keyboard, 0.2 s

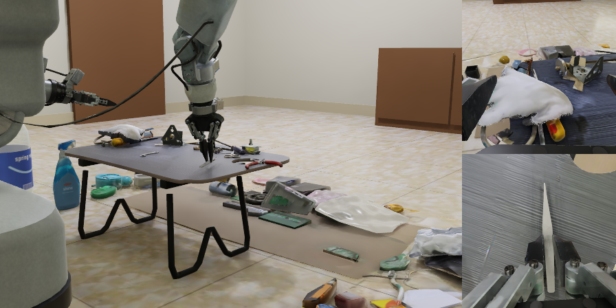R -56 272 1323, 9 97 24, 94 0 -33, 10. L -369 163 1620, 75 24 62, 64 0 -77, 101. Camera 295, 0 19 98, 100 0 0

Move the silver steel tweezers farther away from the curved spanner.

R> d1 f4 s1 q1 x10
